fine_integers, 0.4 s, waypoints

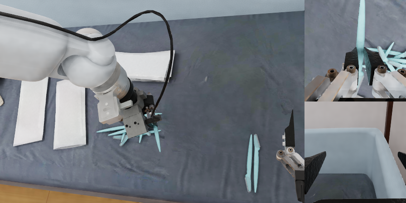R 373 -273 373, 100 3 3, 3 -100 -3, 97. L 440 85 124, -1 -12 -99, -34 93 -11, 10. Camera 149 -199 858, 41 34 -84, 16 -94 -30
37276,-27294,37330,-21613,79,-22224,9740,43998,8453,12420,5408,-30549,1871,999

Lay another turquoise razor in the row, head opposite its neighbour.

37276,-27294,37329,-21613,79,-22223,9740,40685,-5789,9075,2113,-30625,4030,0
